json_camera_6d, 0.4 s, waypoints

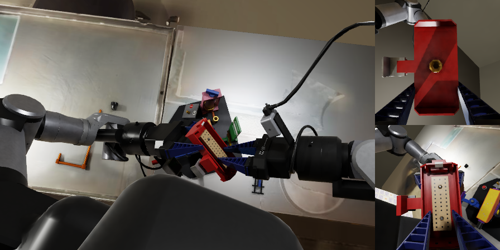R 84 66 642, -88 -5 46, 42 -50 75, 39. L 42 32 643, 88 2 -48, 43 -50 75, 70. Camera 973, 0 -25 -97
{"right": {"position": [0.084, 0.066, 0.642], "rotation": [-0.197, -0.863, -0.465, 0.423, -0.502, 0.754], "gripper": 0.039}, "left": {"position": [0.042, 0.032, 0.643], "rotation": [0.227, 0.865, 0.448, 0.426, -0.501, 0.753], "gripper": 0.070}}

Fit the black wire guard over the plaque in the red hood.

{"right": {"position": [0.123, 0.070, 0.624], "rotation": [-0.199, -0.864, -0.462, 0.424, -0.501, 0.754], "gripper": 0.038}, "left": {"position": [0.042, 0.032, 0.643], "rotation": [0.228, 0.865, 0.447, 0.427, -0.501, 0.753], "gripper": 0.030}}
